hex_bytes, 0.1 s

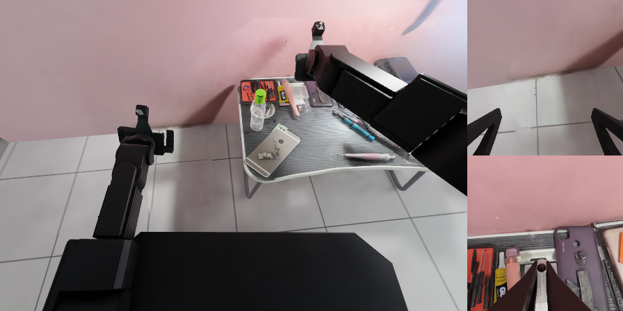R 217 432 548, 1 74 67, 100 0 -2, 9. L -258 523 385, -12 56 82, 98 17 2, 99. Base. Camera 503, -1 87 50, 100 1 0

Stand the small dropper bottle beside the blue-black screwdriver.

76C8627947F57F77FEF00800800800800800800018800800800
